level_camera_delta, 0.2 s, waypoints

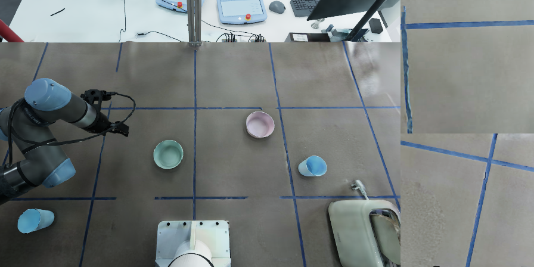R 768 604 247, 2 100 0, 98 -2 21, 88. L -323 685 251, 12 99 4, 99 -12 -7, 88. Camera 786, 0 94 35, 100 0 0

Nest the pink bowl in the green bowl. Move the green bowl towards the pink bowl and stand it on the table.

L593503452497496488500
